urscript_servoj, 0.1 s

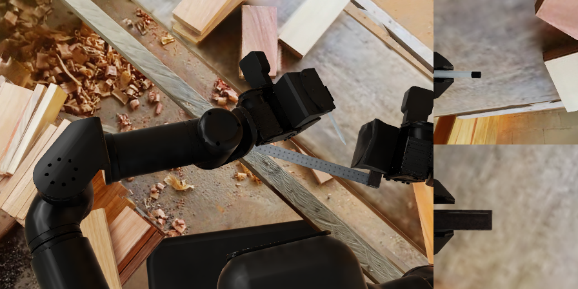R joints 84 -77 -57 -144 -150 12 -74, 241 -325 20, 8 -5 -100, -53 -85 0, 30. L joints 99 167 76 -101 172 -11 26, 381 -237 71, 14 -75 -64, 11 -63 77, 7. Camera 151 57 1010, 21 -6 -98, -26 -97 0
servoj([1.4600, -1.3453, -0.9933, -2.5130, -2.6099, 0.2096, -1.2943]) # right
rq_move(183) # right
servoj([1.7338, 2.9182, 1.3252, -1.7683, 2.9948, -0.1856, 0.4594]) # left
rq_move(237) # left

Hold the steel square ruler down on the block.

rq_move(255) # right
servoj([1.7330, 2.9176, 1.3265, -1.7685, 2.9953, -0.1828, 0.4604]) # left
rq_move(255) # left
